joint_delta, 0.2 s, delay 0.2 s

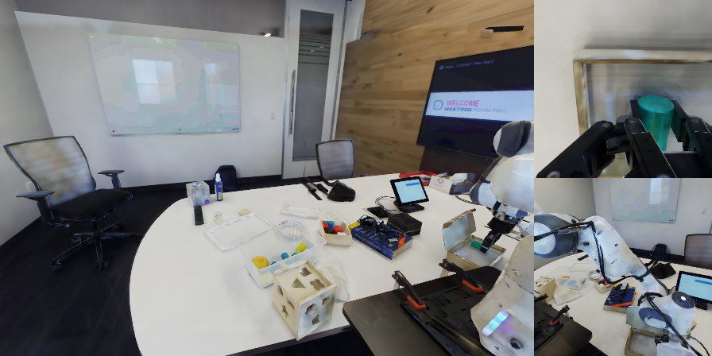R joints -55 67 -7 -80 22 146 -91, 342 -600 36, 9 3 -100, -23 97 1, 31. Camera -149 619 671, 90 -28 -35, -29 -96 2

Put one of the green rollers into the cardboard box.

R504508493515495497508469
